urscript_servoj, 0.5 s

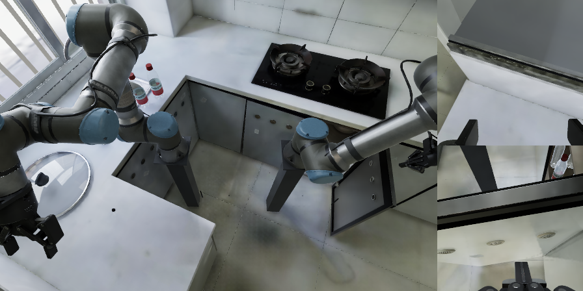R joints -170 -130 -97 -70 100 -153, 9 -821 667, 11 49 -87, 94 -33 -6, 0. L joints 90 -77 -100 -59 91 0, -530 435 1175, -57 0 -82, 0 100 0, 87. Camera -563 1 1723, 52 7 -85, 7 -100 -4
servoj([-2.9643, -2.2708, -1.6906, -1.2226, 1.7499, -2.6636]) # right
rq_move(254) # right
servoj([1.5705, -1.3444, -1.7487, -1.0320, 1.5824, -0.0004]) # left
rq_move(2) # left

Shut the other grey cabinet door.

servoj([-3.0040, -2.3759, -1.6140, -1.2855, 1.7765, -2.8096]) # right
rq_move(255) # right
rq_move(1) # left
